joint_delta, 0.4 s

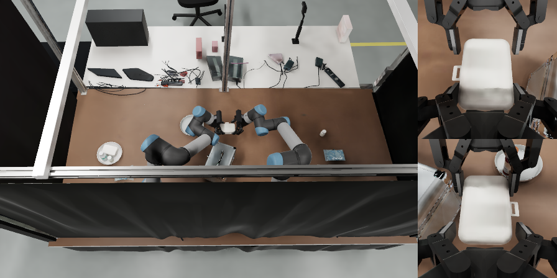R joints -169 -71 102 -127 -55 -79, 532 -16 185, -2 58 -81, 100 3 0, 85. L joints -215 -71 107 -150 -118 48, 530 51 183, 2 -59 -81, -100 -2 0, 71. Camera -493 146 2055, 45 0 -89, 1 -100 0

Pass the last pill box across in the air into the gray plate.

R470451470602503463467 L500500500500500499489
